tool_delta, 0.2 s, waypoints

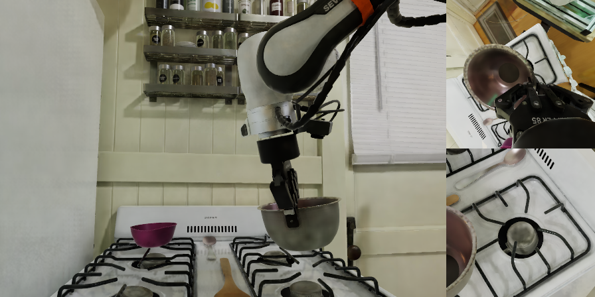R 133 83 558, 21 97 10, -39 18 -90, 10. Camera 209, 0 -9 100, 100 0 0

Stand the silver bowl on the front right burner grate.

R510526499500497501490
